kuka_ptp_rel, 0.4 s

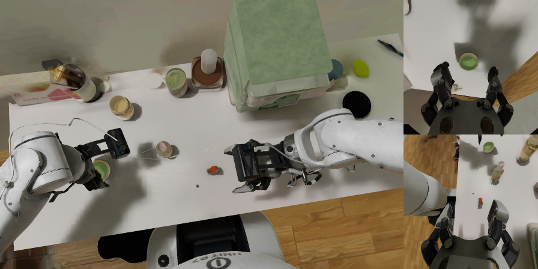R joints 44 -37 -64 -125 -13 -29 -1, 264 -65 152, -10 81 -57, 99 2 -16, 86. L joints 50 -29 -45 -115 24 -31 -87, 330 274 59, 1 -7 -100, -96 -29 1, 86. Camera 233 9 842, 19 -3 -98, -15 -99 0

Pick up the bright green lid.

R: PTP_REL {A1 -14.35, A2 9.27, A3 7.81, A4 8.05, A5 -41.79, A6 4.40, A7 -33.72}
L: PTP_REL {A1 -9.27, A2 2.27, A3 10.85, A4 0.46, A5 -1.13, A6 2.24, A7 2.13}
L: GRIP(86.4)
